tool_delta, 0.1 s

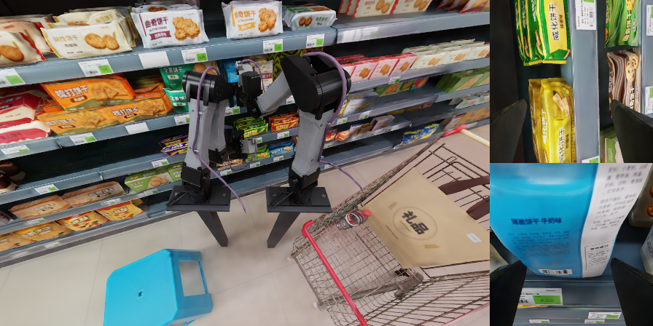R -28 407 706, -31 19 93, 95 0 31, 86. L -47 592 586, 47 49 74, 14 78 -61, 86. Camera 441, -1 79 61, 100 1 0

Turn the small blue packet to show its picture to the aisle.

R499500504500500500501 L500500500500500500501
